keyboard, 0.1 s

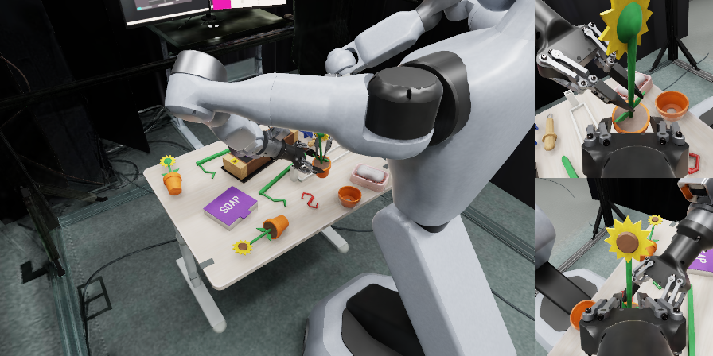R 162 666 840, -24 72 -65, -91 5 40, 25. L 168 718 855, 80 55 24, 14 22 -97, 63. Camera 825, -1 67 74, 100 1 0

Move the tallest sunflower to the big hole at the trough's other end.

R> x4 L> x41
